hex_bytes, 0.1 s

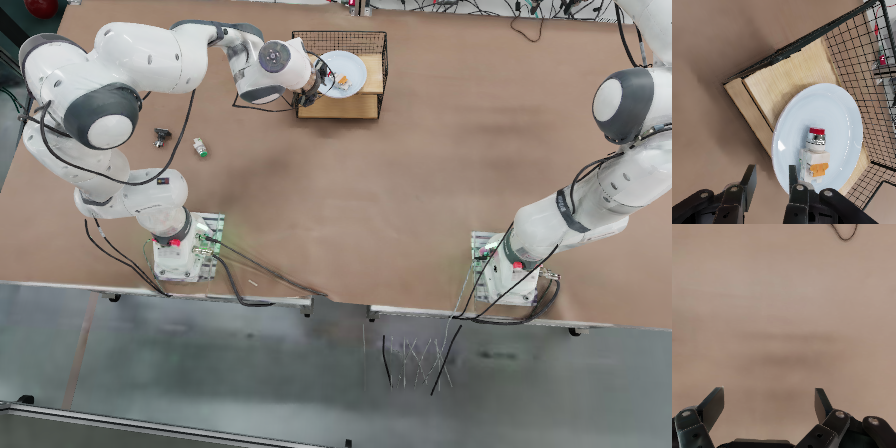R 580 799 853, 4 100 -6, 100 -4 -1, 83. L -45 976 744, 24 87 42, 45 -49 75, 30. Camera 1209, 0 95 30, 100 0 0

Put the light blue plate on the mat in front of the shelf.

8008008008008008000008017FA81D800800800A31
